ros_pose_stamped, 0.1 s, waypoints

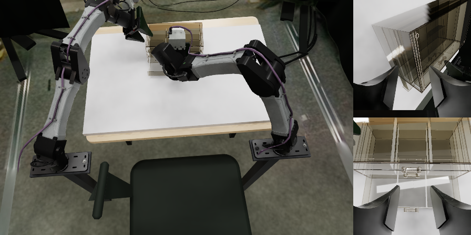R 385 -45 92, 91 -6 -41, -6 -100 1, 54. L 503 73 97, 16 -74 -65, -22 -67 71, 55. Camera -303 -6 921, 45 -2 -89, -7 -100 -1
right_pose: {position: {x: 0.3853, y: -0.0450, z: 0.0916}, orientation: {x: 0.838, y: -0.023, z: 0.544, w: 0.020}}
right_gripper: {position: 0.0545}
left_pose: {position: {x: 0.5029, y: 0.0728, z: 0.0974}, orientation: {x: 0.905, y: -0.069, z: 0.117, w: 0.402}}
left_gripper: {position: 0.0553}

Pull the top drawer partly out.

right_pose: {position: {x: 0.4097, y: -0.0408, z: 0.0907}, orientation: {x: 0.831, y: -0.020, z: 0.556, w: 0.026}}
left_pose: {position: {x: 0.4933, y: 0.0794, z: 0.0694}, orientation: {x: 0.921, y: -0.066, z: 0.086, w: 0.375}}
left_gripper: {position: 0.0543}
